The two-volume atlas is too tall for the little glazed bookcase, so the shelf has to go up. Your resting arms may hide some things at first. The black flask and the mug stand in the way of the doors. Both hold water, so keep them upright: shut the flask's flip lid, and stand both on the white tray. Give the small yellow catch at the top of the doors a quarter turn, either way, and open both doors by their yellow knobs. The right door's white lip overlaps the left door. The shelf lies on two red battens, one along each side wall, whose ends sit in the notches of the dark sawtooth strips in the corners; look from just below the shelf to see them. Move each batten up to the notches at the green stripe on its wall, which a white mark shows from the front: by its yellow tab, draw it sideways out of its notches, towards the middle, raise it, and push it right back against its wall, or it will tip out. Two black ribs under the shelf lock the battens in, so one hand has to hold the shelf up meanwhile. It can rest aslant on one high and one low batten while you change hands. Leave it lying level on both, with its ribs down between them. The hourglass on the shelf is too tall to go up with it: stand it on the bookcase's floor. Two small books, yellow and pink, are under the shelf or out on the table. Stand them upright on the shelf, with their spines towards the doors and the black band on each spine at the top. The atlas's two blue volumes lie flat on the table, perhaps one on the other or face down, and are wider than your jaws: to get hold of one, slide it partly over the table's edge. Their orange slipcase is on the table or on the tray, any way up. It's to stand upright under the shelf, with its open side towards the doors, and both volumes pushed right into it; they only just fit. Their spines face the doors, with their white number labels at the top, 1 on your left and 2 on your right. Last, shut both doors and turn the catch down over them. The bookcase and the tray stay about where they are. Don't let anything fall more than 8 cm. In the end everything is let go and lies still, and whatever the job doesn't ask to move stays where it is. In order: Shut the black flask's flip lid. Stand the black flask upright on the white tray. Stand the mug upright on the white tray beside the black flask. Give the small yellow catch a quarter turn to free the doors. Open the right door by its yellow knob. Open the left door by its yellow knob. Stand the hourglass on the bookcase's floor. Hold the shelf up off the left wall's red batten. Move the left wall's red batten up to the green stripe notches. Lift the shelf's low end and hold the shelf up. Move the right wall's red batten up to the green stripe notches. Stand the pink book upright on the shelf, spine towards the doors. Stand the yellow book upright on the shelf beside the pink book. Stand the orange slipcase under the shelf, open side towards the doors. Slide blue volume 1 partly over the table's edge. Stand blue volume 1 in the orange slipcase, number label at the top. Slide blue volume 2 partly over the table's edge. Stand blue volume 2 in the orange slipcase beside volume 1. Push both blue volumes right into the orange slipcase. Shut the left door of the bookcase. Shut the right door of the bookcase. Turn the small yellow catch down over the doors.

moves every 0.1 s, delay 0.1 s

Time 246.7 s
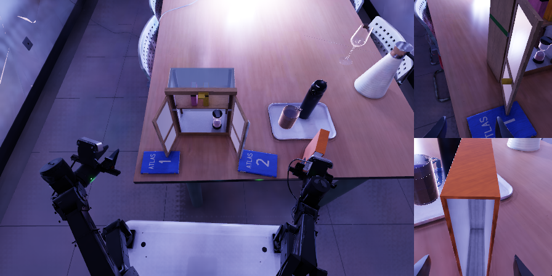C559 R601708347544530584589498454065 L413667344534535587593502463039

R505500514
R505501513
R504500511
R503500509
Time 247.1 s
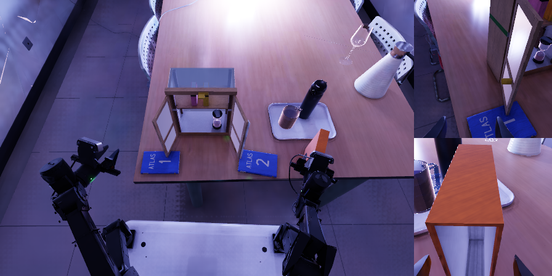C559 R603708351544529585589498454065 L413667344534535587593502463039

R501500505
R501501505
R501502506
R502502507
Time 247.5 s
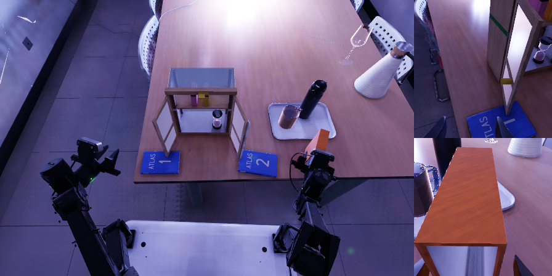C559 R605709354544528585589498454065 L413667344534535587593502463039

R502501506
R501501503
hold
R499501500500500500460
